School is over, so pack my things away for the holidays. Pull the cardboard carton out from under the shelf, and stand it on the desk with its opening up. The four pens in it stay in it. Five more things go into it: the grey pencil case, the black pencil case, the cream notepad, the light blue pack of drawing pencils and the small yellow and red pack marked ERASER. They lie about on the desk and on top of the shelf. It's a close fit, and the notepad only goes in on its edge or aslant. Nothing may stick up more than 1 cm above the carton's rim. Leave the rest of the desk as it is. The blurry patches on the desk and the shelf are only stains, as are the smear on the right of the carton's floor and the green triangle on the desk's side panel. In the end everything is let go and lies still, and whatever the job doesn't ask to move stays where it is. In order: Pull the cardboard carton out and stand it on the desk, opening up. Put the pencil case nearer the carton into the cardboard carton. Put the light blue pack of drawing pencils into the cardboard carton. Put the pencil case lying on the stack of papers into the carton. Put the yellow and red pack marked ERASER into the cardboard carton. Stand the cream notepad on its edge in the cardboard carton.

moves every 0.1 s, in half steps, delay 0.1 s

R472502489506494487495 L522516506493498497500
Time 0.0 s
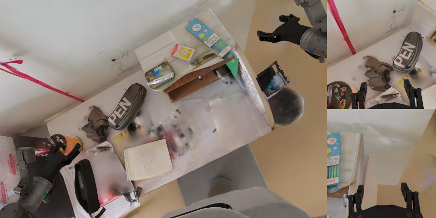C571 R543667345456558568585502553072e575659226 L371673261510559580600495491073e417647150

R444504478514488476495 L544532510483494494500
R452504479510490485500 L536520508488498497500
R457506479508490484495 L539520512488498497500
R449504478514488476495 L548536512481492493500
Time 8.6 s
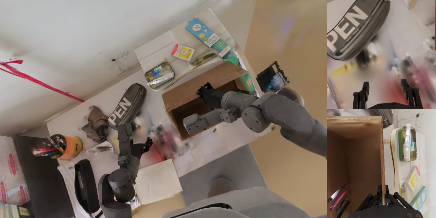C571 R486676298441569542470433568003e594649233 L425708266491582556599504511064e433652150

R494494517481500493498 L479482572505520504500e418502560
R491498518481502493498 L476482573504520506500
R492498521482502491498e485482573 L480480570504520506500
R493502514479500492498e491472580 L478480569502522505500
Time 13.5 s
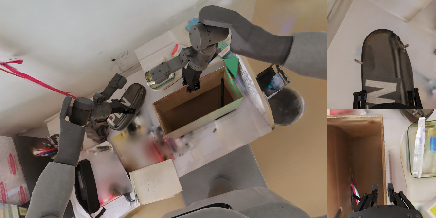C571 R477679306466593483459502591022e573618286 L410710303522593528585496447064e388631208

R548418539492494503518e530426517 L507394519
R553432543491490500514 L507394519
R548442539490492502519 L507394519
R549444541493494501512 L507396519
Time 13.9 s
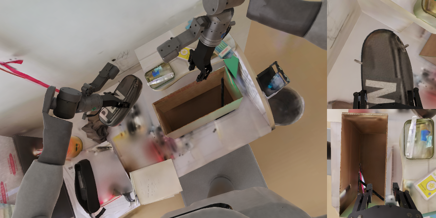C571 R486664310466590472453509588043e578604289 L412691304522593528585496447063e384624209

R550448553493510501519 L506414514
R551452569495524502514 L506434512
R538470560497532505513 L512436508504502497490
R524486552502538505506 L510428507506502496490
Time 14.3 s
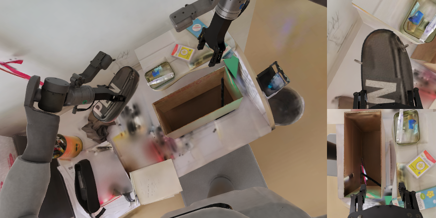C571 R494655319462587469458514590063e581592290 L415678306523593528585495447063e382618211

R514498540503538504505e532488484 L525430503510506489490
R509504533503536504500e529488485 L538436499512508484490
R508502520504520500500 L528458498508506488490
R506504516504522502500 L536476495507508490490
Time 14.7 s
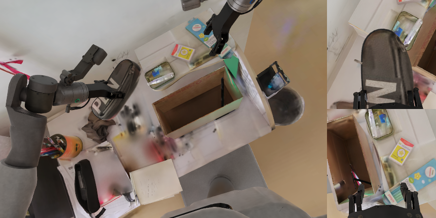C571 R497654329452586483485511598070e588590286 L421665306533589532582491443063e379611210

R501506525504534502500 L555478491511512487490
R504510524504534502500 L569484486508516493490e497492496
R500508518505528504500 L567492486504516500490e499488511
R500508513503522504500 L556492489504516502490
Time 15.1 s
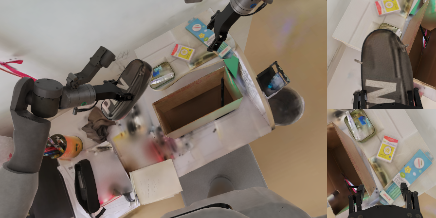C571 R497656334448586497507507599071e592592284 L432663303541585532576488436063e379611209

R500508513502522501500 L562494490504516502490
R499508515504524502500 L568496488502518505490
R501508512504520502500 L563498488502516505490
R501510512502520501500 L562500490502516505490
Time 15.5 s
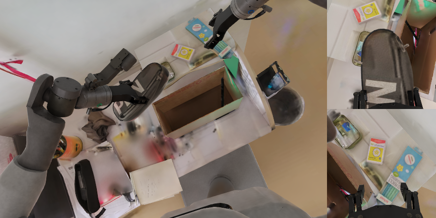C571 R497658337448585509524505597071e594596282 L445663300542586528568491427063e381611213

R500508513501522503500 L568502488501518507490e514486540
R500506509501518503500 L561500489501516507490e512480539
R502506510502518501500 L554500493502516510490
R500506513504518502500 L565504489502518510490
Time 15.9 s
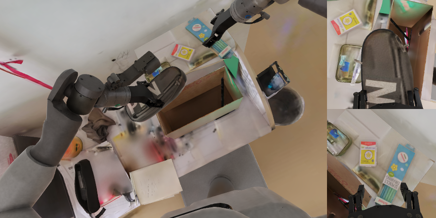C571 R497659340449584518538504592071e595599281 L457665298540589523560494420063e384610221

R500506509504516502500e504500497 L563502488501518507490
R498508508502516501500e503498499 L561502489500516509490e523462549
R502504514503516499500 L564502491501516512490e529456556
R497504510502514501500 L556500494502516510490
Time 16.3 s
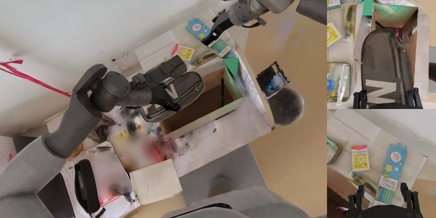C571 R497661343451583526550502586071e596601281 L470667295537591518551496414063e388607230

R497506507502514501500 L547500494503514508490
R497506505502512501500 L542502496501512507490
R497504505501510503500e502492501 L538500494501510507490e526470534
R497502505501508503500e501486503 L529498499502508505490
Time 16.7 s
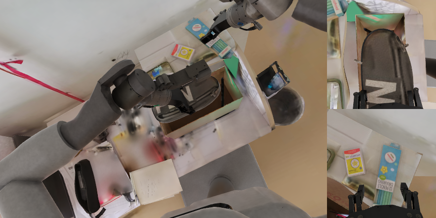C571 R497662345454583532559502581071e595603281 L480669292533593514543498410063e394602238

R503498508503506499500 L519496502503506504490
R501500512504512500500 L510496503
R498502514504518502500 L503496504e502466505
R497506507501514503500 L501494503e500456504
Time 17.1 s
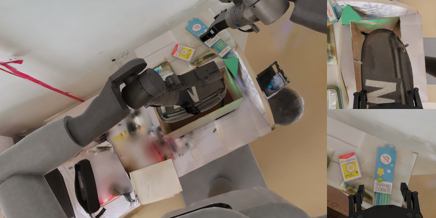C571 R498662347456582537565500576071e595602281 L484669292532594513540499408063e397599242

R497504507502510501500 L494492508
R498504508502510501500 L499494506
R497502507501510503500e496496505 L503494504e503466504
R497504507502510501500e496494505 L502496501e505454504
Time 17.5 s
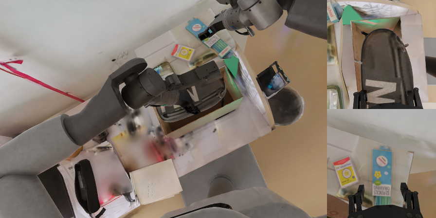C571 R497664349459581542572500570071e594604281 L484669292532594513540499408063e397595242

R498502508504510500500 L493496505
R496500505502506501500
R498500499 Le504468502
Le504468502
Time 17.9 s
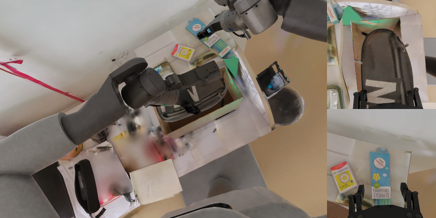C571 R497664350461580545576500565071e593604282 L484668292532594514540500408063e397591243

L496500503
hold
hold
hold
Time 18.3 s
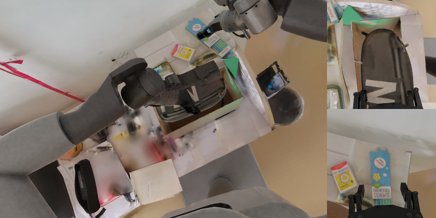C571 R497664350461580545576500565071e593604282 L483668292532594514540500408063e398588243

hold
hold
hold
hold
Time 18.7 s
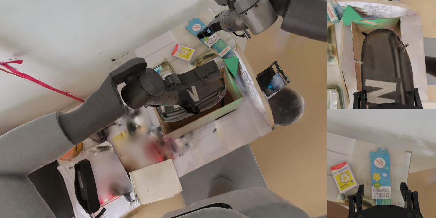C571 R497664350461580545576500565071e593604282 L483668292532594514540500408063e398587243

R501512498 L491526509
R502526496 L482554518
R502538492 L485572508
R502538492 L496576500
R501532494496500498500 L500570496e513522511
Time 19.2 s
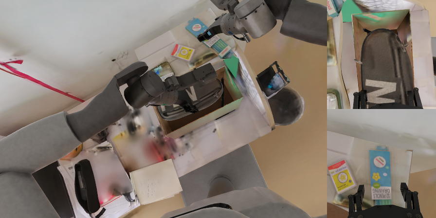C571 R497667350461580546576499565071e593605282 L481677295532594515540501408063e398590243

R500532496 L497568496e511524510
R499532497495500497500 L496572498
R499532497 L497570496
R497530496497498496500 L500570496
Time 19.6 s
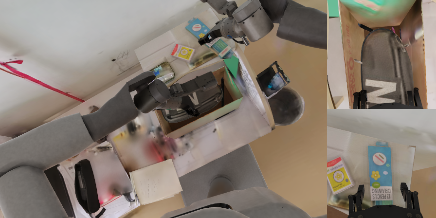C571 R497673350462582544576500565071e592607282 L481693295532594515540501408063e401597245

R500532496497500496500 L499572497
R500530496 L497568496
R499526497496500498500 L497566496e512548499
R499526497495498497500 L499566497e512550497
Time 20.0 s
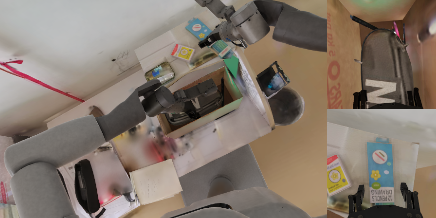C571 R497678350464583543576500565071e590608283 L481706295532594515539501408063e404604246

R499520497 L503542493
R501516498 L502518496
R499510497500500500460e497514496 L500506500498500499514
R499508497500500500460e499512497 L499504497498500499510
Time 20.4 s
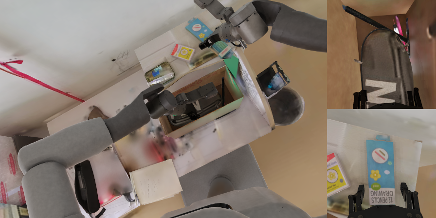C571 R497681350464584541576500565064e589609283 L481713295532594514540500408064e405609246

R498506495498500499460 L498502499500500500508
R497504496498500499460
R497504496498500499460
R498504495500500500460
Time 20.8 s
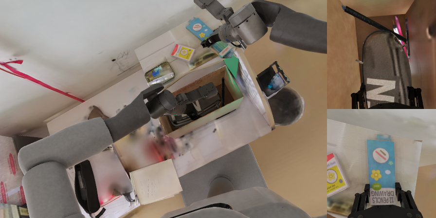C571 R497681350465584542576500565048e589610283 L482713295532594514540500408072e405609246

R500504496
R504476497 L498464499
R506446496 L498426499
R504414497502496501490 L502396505
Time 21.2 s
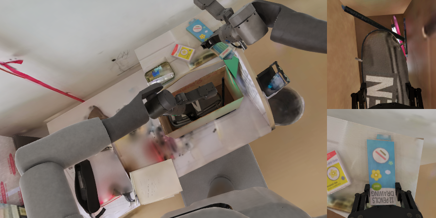C571 R498679348465585540576500565048e590609282 L481709294532594513540499408072e404607246

R500402496504492502490 L502386505e475458488
R496428489505488503490 L502398505e479464488
R489458481505484503490 L503416504
R490474475504482502490 L500424500
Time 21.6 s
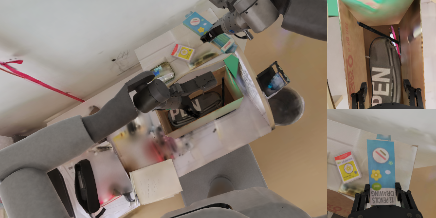C571 R498666346462584539572500570048e593604282 L481690294532594514540500408072e399600244

R493480488504488502490 L499450502
R494488486502488501490 L478462494501492498500
R489492477502482501490 L455460483497484496500e461468461
R487492476504482502490 L450454485499484497500e459460456
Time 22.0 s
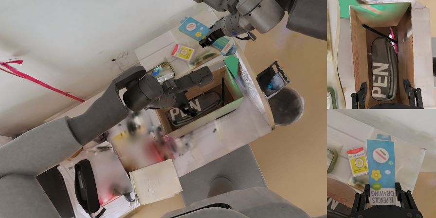C571 R495663340456583534562500579048e595602281 L478678293533593514544499410072e395594240

R489494477504482502490e507478499 L441474485501482498500
R487496476504482502490e506476501 L435494478500478496500
R490496480504482500490 L433502474498476495500
R491496487502488501490 L460500481497486496500
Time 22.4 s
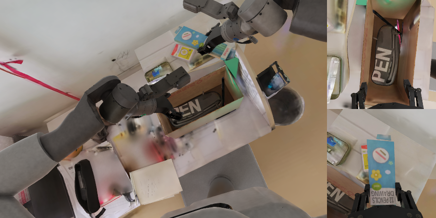C571 R493663334451583528550500587048e596599281 L466674289532593519556497417072e386591229

R491496487502488501490 L459500483500486496500e476486457
R488498483504484502490 L442500477498480495500e470486439
R486498478504482502490 L426502473497476496500
R491498487502488501490 L457502484499486497500
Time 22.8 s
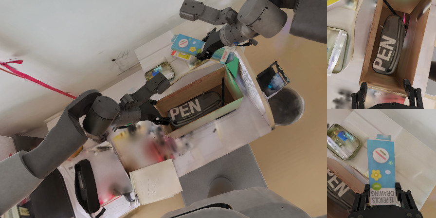C571 R490664330448582523540499592048e596598281 L455674285533592523567495426072e380590218

R491498487502488501490 L459502483500486496500
R487498481504484502490 L445502476498480495500
R486500473504482502490 L432504472498476495500
R490498484502488501490 L459502483499484497500
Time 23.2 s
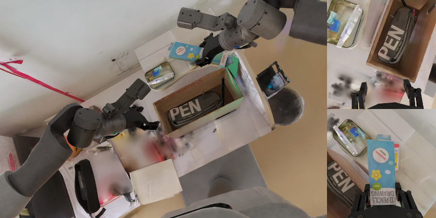C571 R488665325446582518529499596048e596598281 L444674281532591527576492435072e376591206

R492498485502488501490 L460504481497484496500
R487500481504482502490 L447506472497480496500
R486502473502480501490 L434508466497476496500
R490500484502488501490 L459504478499486497500
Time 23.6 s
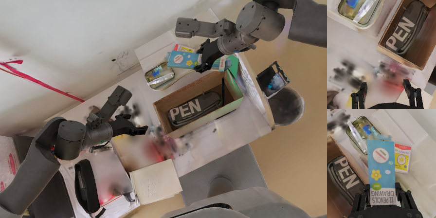C571 R487666320444582511518499598048e596597281 L433675277530590530584490446072e374591194

R490498484502488501490 L462506477499486497500
R490502475502482501490 L450508469497482496500
R487502472502480501490 L438510463496478498500
R490500484502488501490 L461506475498484499500
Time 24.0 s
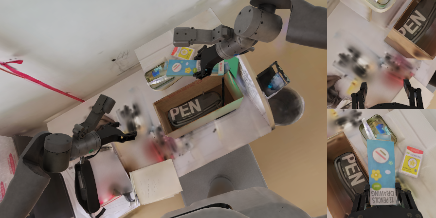C571 R485667315443582505507499600048e595596282 L423676272528590533590488457072e374592182

R490500484502488501490 L462508473498486499500
R490504475502482501490 L453512464496482498500
R490506471502480501490 L442514459496476498500
R493502483502488501490 L465510472498486499500
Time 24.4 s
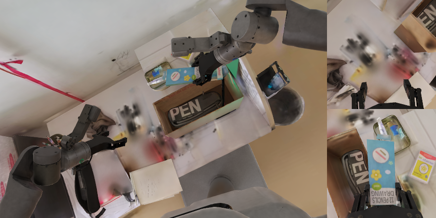C571 R484669310443582499496499600048e594596282 L413678266524591535594487470072e376593171

R493504483500488500490 L466510470497486501500
R492506474500482500490 L456512461497482501500
R492508472503482499490 L445516453497478501500
R493504483503488499490 L466512470498486499500
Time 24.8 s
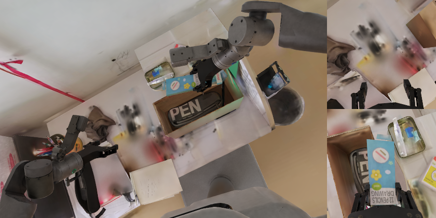C571 R483671305445583492485499599048e593596283 L403680259518591537598488482072e379593162

R493502479500486500490 L468512469497486501500
R492506476500484500490 L457516460496482503500
R492510472501482498490 L451520450495478502500
R495504482503488499490 L469514467497486501500e513484477
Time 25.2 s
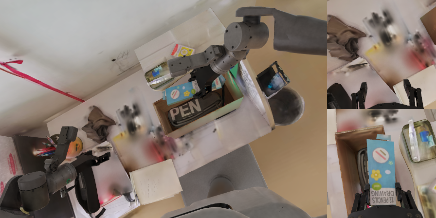C571 R482673300447584486474500597048e591595285 L395683251512592537599489494072e383593154

R494504484502488501490 L469514467497486501500e512480479
R492508474500482500490 L458520453496482503500
R492510470501480498490 L451522445496480505500
R494504484500488500490 L469514463496488503500
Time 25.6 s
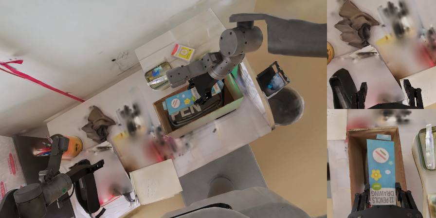C571 R481675294450584480463500593048e589595286 L387687243506593536599491506072e386591148

R495498496e498510499 L470514466496486503500
R496496503e501510498 L459520456496482503500
R497498501 L453524446494480504500
L471514464496486503500e508480493
